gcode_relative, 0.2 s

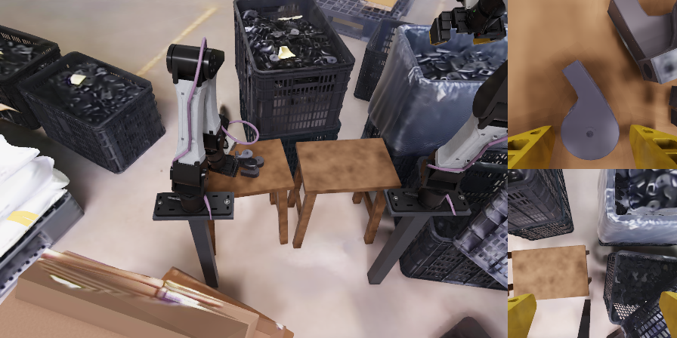R 274 -360 851, 49 -2 -87, -1 -100 2, 94. L 222 252 416, 30 -11 -95, -32 -95 0, 56. Camera -521 161 1332, 63 -1 -78, -2 -100 0

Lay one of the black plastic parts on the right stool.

T2 G91 G1 X0.0 Y0.0 Z0.0 A0.0 B0.2 C0.0 S55.4
